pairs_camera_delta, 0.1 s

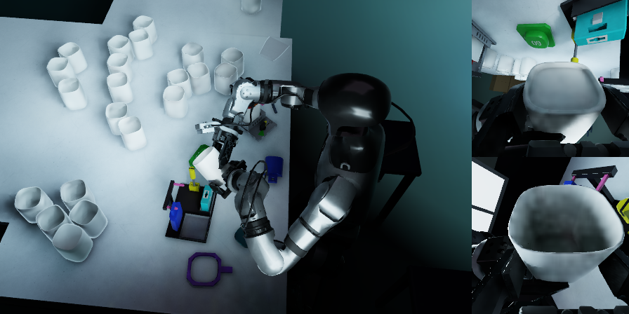R -55 21 1099, -32 94 -14, -40 0 92, 72. L -42 48 1104, -50 -13 85, -66 69 -28, 72. Camera 1090, 0 -56 -83

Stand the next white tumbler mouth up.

R: position x=+0 y=+0 z=+0 grip=-12 | L: position x=+0 y=+0 z=+0 grip=-12
